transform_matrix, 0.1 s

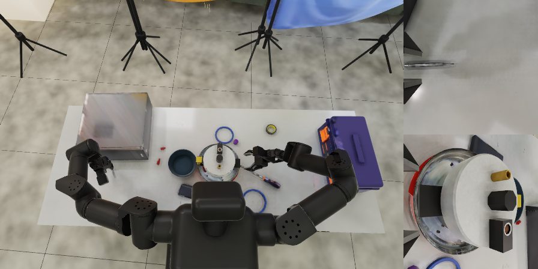R 351 -191 136, 2 71 -71, 100 -3 -1, 73. L 310 583 68, 0 0 -100, -44 90 -1, 29. Camera -19 35 1404, 38 1 -92, 3 -100 0
right matrix: 0.027 0.999 0.018 0.351 0.707 -0.032 0.707 -0.191 0.707 -0.006 -0.707 0.136; gripper: 0.073
left matrix: -0.898 -0.440 0.003 0.310 -0.440 0.898 -0.005 0.583 0.000 -0.005 -1.000 0.068; gripper: 0.029

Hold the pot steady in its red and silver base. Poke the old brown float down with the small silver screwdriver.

right matrix: 0.027 0.999 0.019 0.351 0.707 -0.032 0.707 -0.191 0.707 -0.006 -0.707 0.136; gripper: 0.074
left matrix: -0.901 -0.433 -0.006 0.309 -0.433 0.901 0.004 0.588 0.003 0.006 -1.000 0.066; gripper: 0.030
